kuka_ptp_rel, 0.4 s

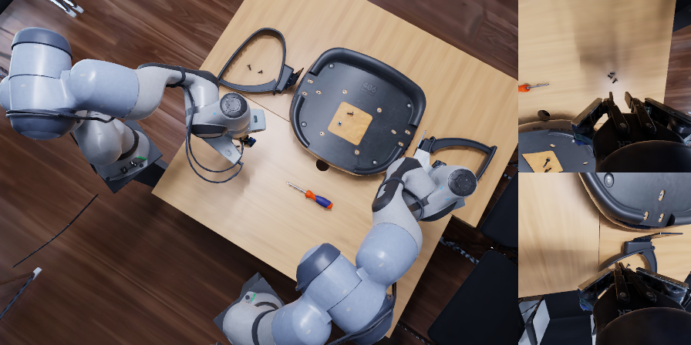R joints 12 30 -12 -102 9 147 62, 719 -386 130, 25 -1 -97, 89 40 22, 6. L joints -16 -7 -23 -153 -5 146 -47, 322 137 110, -2 1 -100, -21 98 1, 33. Camera 180 -145 1347, 10 11 -99, 77 -64 0

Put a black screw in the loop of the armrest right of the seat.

R: PTP_REL {A1 -5.64, A2 18.71, A3 -0.25, A4 29.56, A5 2.59, A6 -9.06, A7 4.63}
R: GRIP(0.1)
L: PTP_REL {A1 -0.14, A2 0.05, A3 0.14, A4 -0.01, A5 0.07, A6 0.06, A7 -0.04}
L: GRIP(32.5)
